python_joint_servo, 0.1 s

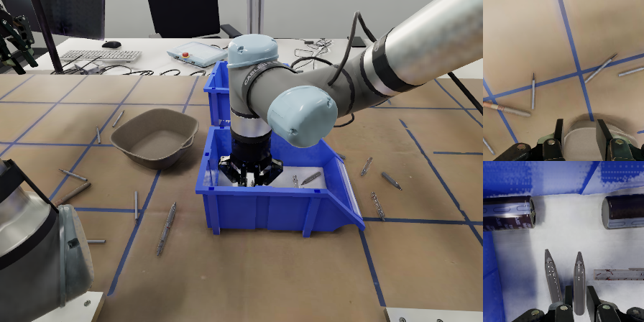R joints 121 -75 121 -137 -90 36, 346 -9 51, 0 0 -100, -7 -100 0, 17. L joints -55 -100 -92 -86 79 -39, 530 522 254, 0 -23 -97, 97 -26 6, 34. Camera -68 -18 508, 74 5 -67, 5 -100 -2
right.servo_j([2.119, -1.312, 2.119, -2.392, -1.579, 0.620])
right.gripper.move(0.017)
left.servo_j([-0.963, -1.738, -1.601, -1.499, 1.386, -0.688])
left.gripper.move(0.034)

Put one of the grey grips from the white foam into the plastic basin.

right.servo_j([2.118, -1.305, 2.122, -2.401, -1.579, 0.620])
right.gripper.move(0.000)
left.gripper.move(0.033)
